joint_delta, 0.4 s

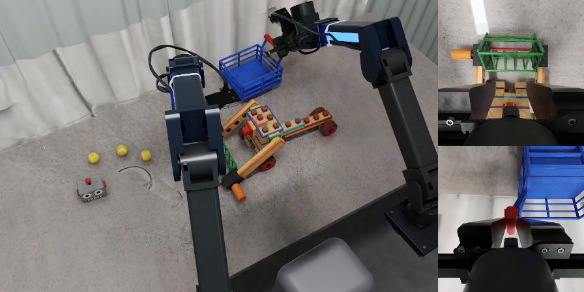R joints -8 147 114 -12 -6 -7, 641 -328 126, 69 1 -72, -2 100 0, 16. L joints -21 134 114 -63 15 72, 429 36 170, -3 -29 -96, 100 -8 0, 41. Camera -169 354 1037, 51 -29 -81, -51 -86 -1

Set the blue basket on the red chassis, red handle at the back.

R449382385505471472484 L500500500500500500501
